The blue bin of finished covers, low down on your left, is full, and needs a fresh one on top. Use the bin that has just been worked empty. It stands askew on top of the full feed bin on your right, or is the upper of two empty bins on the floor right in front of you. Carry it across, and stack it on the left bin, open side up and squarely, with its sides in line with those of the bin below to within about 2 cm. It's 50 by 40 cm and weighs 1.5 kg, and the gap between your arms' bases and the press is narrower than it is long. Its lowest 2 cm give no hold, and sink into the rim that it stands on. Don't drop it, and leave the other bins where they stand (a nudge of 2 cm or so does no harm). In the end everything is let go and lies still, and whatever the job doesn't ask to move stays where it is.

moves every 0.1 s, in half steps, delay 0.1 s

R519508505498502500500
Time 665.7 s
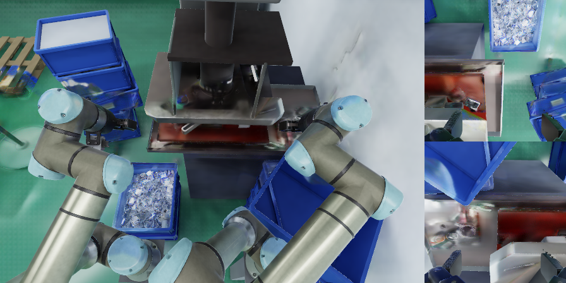C558 R577658365501587549400501500088 L425663365502589546400501502088

R576530517496510501500
R659564527490520500500
R739606519486530500500
R793644489482536503500
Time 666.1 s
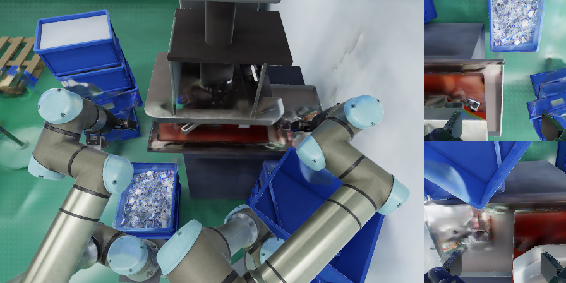C558 R596665368505589546400501508088 L425663365502589546400501502088

R700604481489526504500
R712622449487528504500
R739656403485534507500
R708642411485530507500
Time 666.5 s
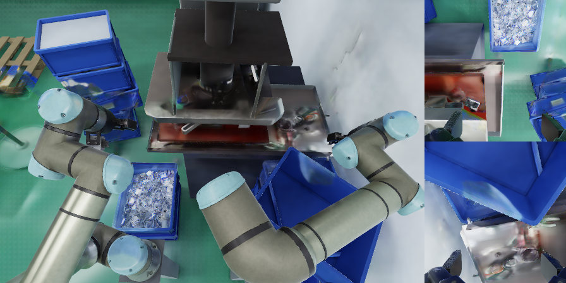C558 R639688362511593536404501527088 L425663365502589546400501502088

R680648381487528508500
R674668346487530508500
R652650360489526508500
R608634363491524508500
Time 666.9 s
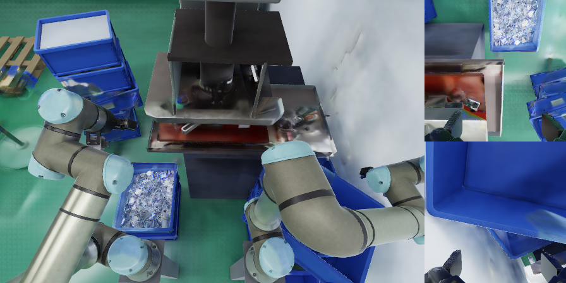C558 R676718338512596525411499546088 L425663365502589546400501502088

R589632359492522510500
R592656330492526512500
R546598392495516507500
R516542453498506502500
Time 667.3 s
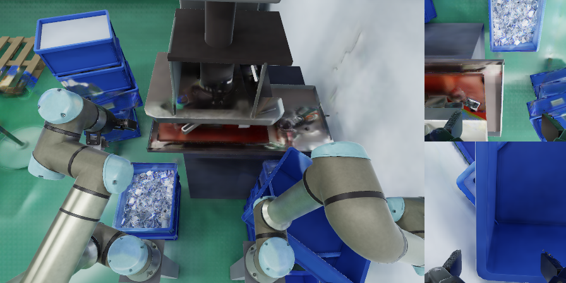C558 R692742313509598519419497558088 L425663365502589546400501502088

R502510489
hold
hold
hold
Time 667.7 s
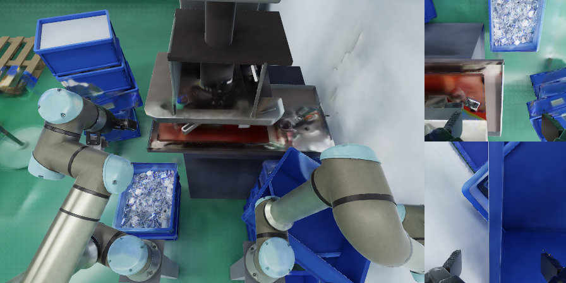C558 R693745309509598518419496559088 L425663365502589546400501502088

L502502500500502502500
L509506503497512507500
L519512503496524513500
L531518505493536519500
L541524505492546526500
L548530506489556532500
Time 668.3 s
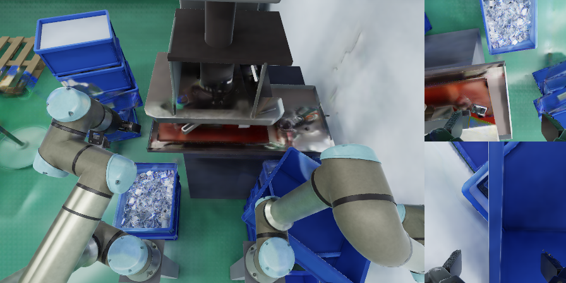C558 R693745309509598518419496559088 L429665365501590544402493518088

L552530505490566534500
L555530503490572536500
L559532502488576539500
L561534500488576539500
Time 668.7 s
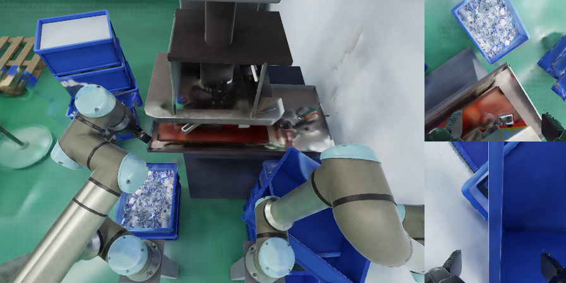C558 R693745309509598518419496559088 L438671366498593538422475557088

L560532498488576539500
L558528494490576536500
L556528492488572537500
L550526493489566532500
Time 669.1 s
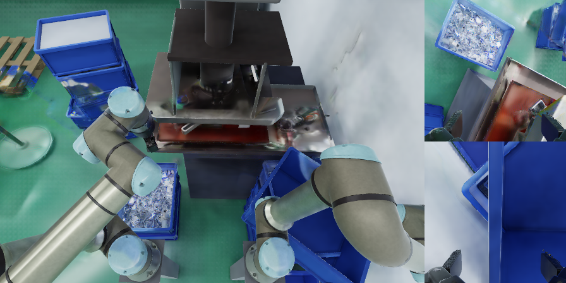C558 R693745309509598518419496559088 L449676365493594533466466588088

L543520492491558528500
L535514494494548521500
L525512494495536517500
L516508497496522511500
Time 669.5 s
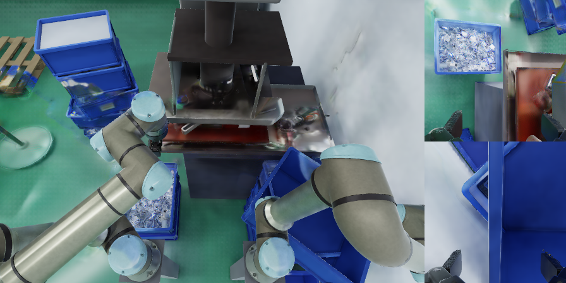C558 R693745309509598518419496559088 L457680364488594532504469595088

L506504499497510507500
hold
hold
hold
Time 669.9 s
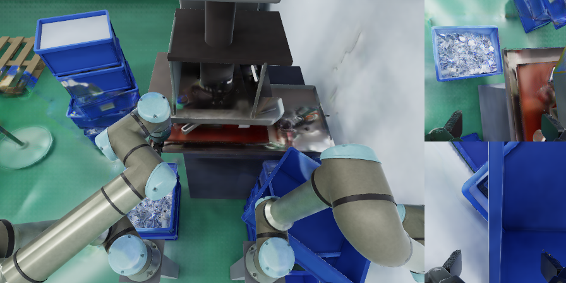C558 R693745309509598518419496559088 L458680364487594531512470595088

hold
L506502501500502500500
L519506505498508500500
L538512510496518501500
L557518512494528503500
L576522515494538503500
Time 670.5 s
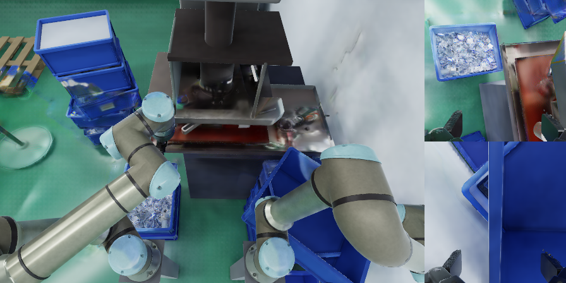C558 R693745309509598518419496559088 L462682365488595530519472594088

L592530516493546505500
L608538516493552505500
L620544514491558506500
L631550507491564506500
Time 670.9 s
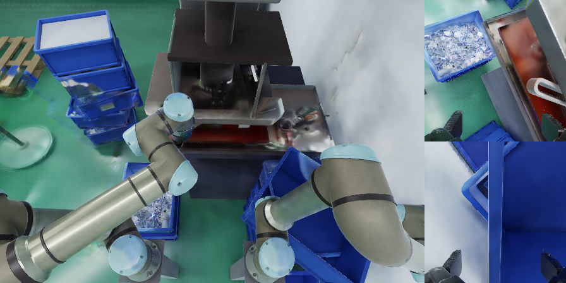C558 R693745309509598518419496559088 L479688368494596529546477586088

L638556502491570506500
L645562495493574505500
L646566489493576505500
L647572480493576505500
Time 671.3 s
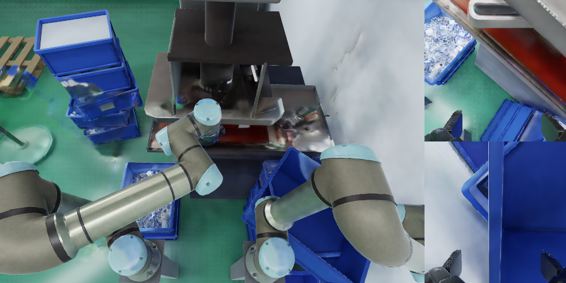C558 R693745309509598518419496559088 L505698368503597524580483558088

L645574473495578505500
L642578465496578503500
L635578458496576503500
L626580452496572503500
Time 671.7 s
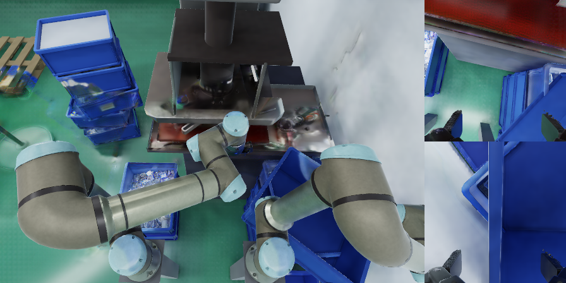C558 R693745309509598518419496559088 L531712363510598518598487513088

L617576449498568502500
L606574447498566500500
L595568449500560498500
L579562452500554498500
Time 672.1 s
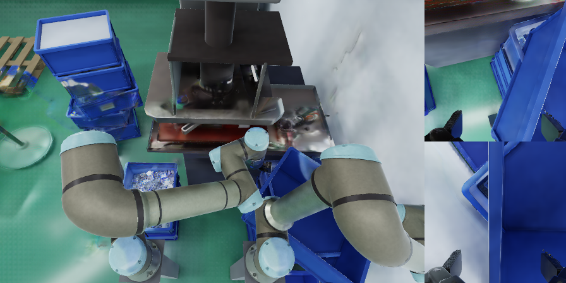C558 R693745309509598519419496559088 L552726354516598511595488470088

L565554456500544498500
L550546463500536500500
L540532471500526500500
L523520482500516500500
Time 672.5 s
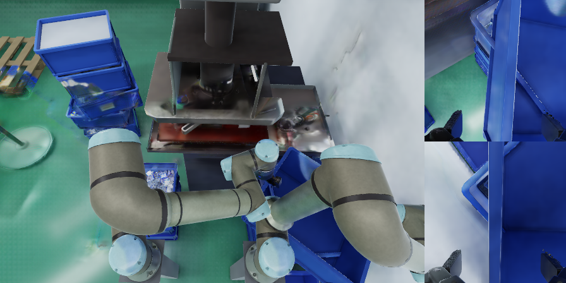C558 R693745309509598519419496559088 L564735346519598506583487446088

L511508492500508500500
L502502498
hold
hold
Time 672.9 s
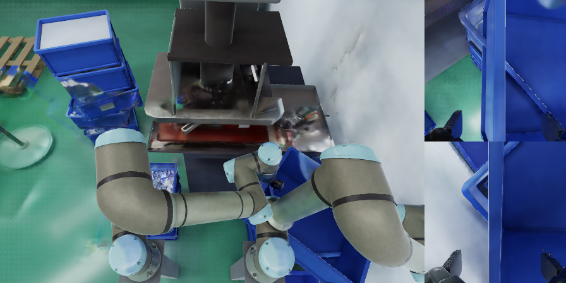C558 R693745309509598519419496559088 L566737345519598505580488441088

hold
R500510498493500505460 L505512505501498496460
R497520496488500510460 L510522508503498491460
R497528494482500515460 L510530512504498489460
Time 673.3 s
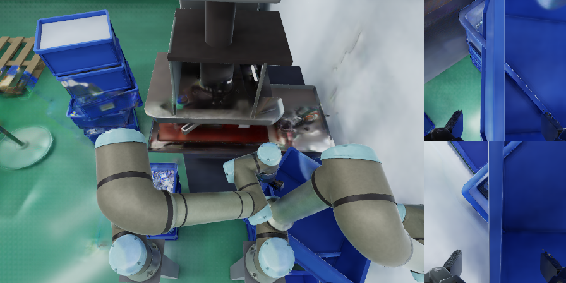C558 R693746309507598516419496559079 L567738345521598506580487441078

R497520496488500510473 L506522509503498493474
R500520498489500508488 L503522508503498495490
R500520498493500505500 L505522507501498496500
R500524498491500508500 L507526507
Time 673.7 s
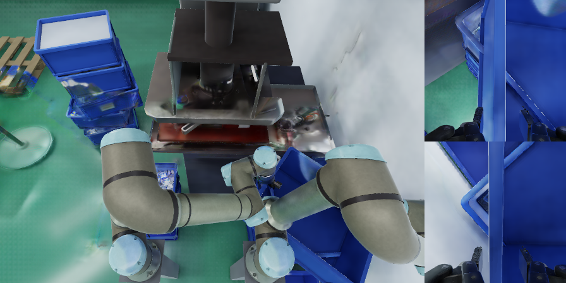C558 R692751308501600508420496560044 L568742346525596508580484442044

R498520498493500507500 L507524507501500496500
R498518500495500505500 L505522505
R500516500 L503520504
R500516502 L503520504
